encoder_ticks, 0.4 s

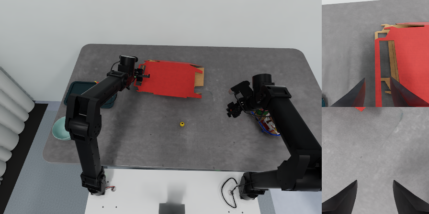R joints -1 79 66 -52 -17 -31, 317 -258 148, 38 29 -88, 56 -83 -3, 43. L joints -14 110 82 -12 -5 -4, 528 189 126, 75 -8 -65, -11 -99 -1, 29. Camera -137 34 872, 53 2 -85, 3 -100 -1
2041,2946,2797,1452,1853,1700,43,1883,3298,2979,1915,1986,1998,29

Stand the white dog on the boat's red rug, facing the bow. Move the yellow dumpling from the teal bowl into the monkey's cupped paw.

2168,2973,2814,1510,1909,1809,43,1883,3298,2979,1916,1986,1998,28
